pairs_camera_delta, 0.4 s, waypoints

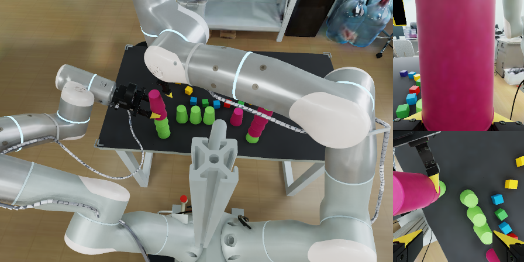R -82 -164 885, 2 51 86, 46 -77 45, 72. L -155 -85 951, 93 30 21, -16 85 -50, 53. Camera 962, 0 -51 -86

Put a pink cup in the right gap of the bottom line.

R: position x=-47 y=+0 z=-43 rotation rx=-1.7 ry=+1.1 rz=-3.8 grip=+1 | L: position x=+0 y=+0 z=+0 grip=-6
